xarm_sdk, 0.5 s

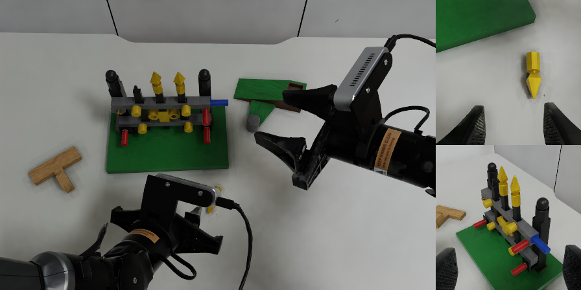R 299 -93 233, 49 82 -30, 85 -52 -2, 69. L 218 42 83, 62 -27 -74, -30 -95 10, 37. Camera 11 -14 700, 47 0 -89, 1 -100 0
right.set_servo_cartesian([299.2, -93.4, 232.6, -175.6, -72.5, 54.5])
right.set_gripper_position(590)
left.set_servo_cartesian([217.7, 41.5, 82.7, 172.5, -41.8, -12.7])
left.set_gripper_position(315)

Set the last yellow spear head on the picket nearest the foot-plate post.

right.set_servo_cartesian([298.4, -94.6, 234.5, -179.8, -73.3, 59.9])
right.set_gripper_position(598)
left.set_servo_cartesian([234.5, 8.2, 53.6, 179.9, -50.1, -19.8])
left.set_gripper_position(288)
